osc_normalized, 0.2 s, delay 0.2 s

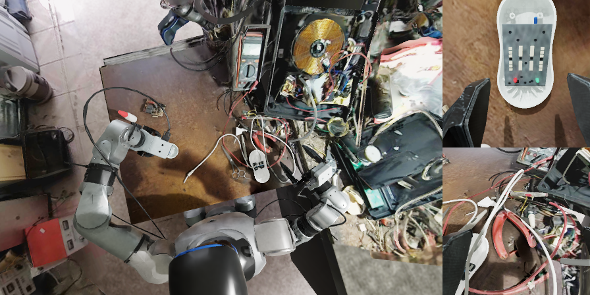R 161 -287 106, 90 35 -27, 35 -94 -4, 82. L 314 132 64, -11 -13 -98, -80 60 1, 54. Camera 199 -59 705, 8 -3 -100, -26 -96 1

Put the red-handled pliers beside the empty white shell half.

[0.000, 0.000, 0.000, 0.000, 0.000, 0.000, -1.00, -0.054, 0.234, 0.093, 0.008, -0.003, 0.000, -0.32]
